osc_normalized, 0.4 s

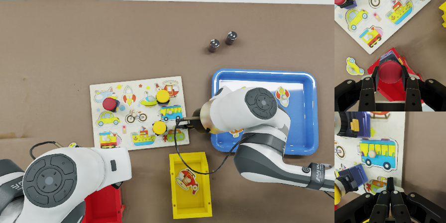R 496 -65 19, -5 42 -91, 10 -90 -43, 1. L 382 147 157, 0 1 -100, -58 -82 -1, 40. Camera 423 -11 867, 14 0 -99, 0 -100 1

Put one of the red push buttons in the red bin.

[0.000, 0.000, 0.000, 0.000, 0.000, 0.000, 0.99, -0.335, 0.072, -0.002, -0.008, -0.002, 0.007, 0.99]
